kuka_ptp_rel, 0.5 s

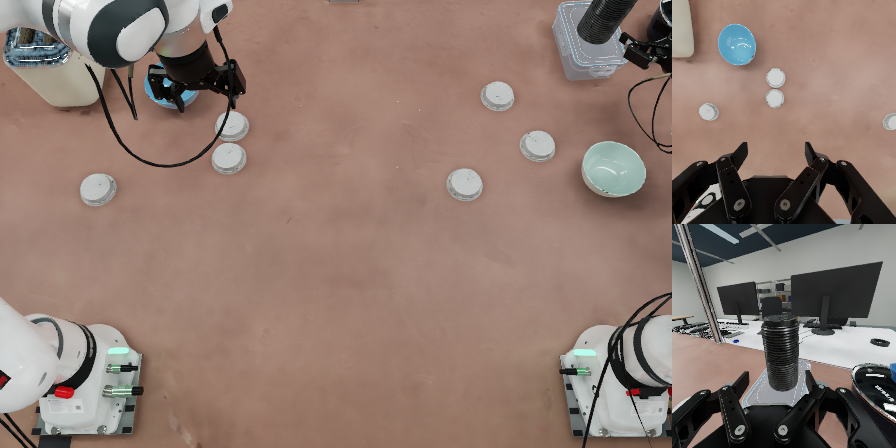R joints -89 86 73 -127 -11 194 -81, 704 -649 173, 89 39 -25, 40 -92 -1, 89. L joints -37 -9 2 -125 0 115 -38, 410 253 304, 0 0 -100, 7 -100 0, 88. Camera -97 15 1034, 36 1 -93, 0 -100 -1

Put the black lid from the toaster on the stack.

R: PTP_REL {A1 -0.02, A2 -0.16, A3 0.13, A4 -0.07, A5 0.34, A6 0.02, A7 -0.27}
L: GRIP(88.6)
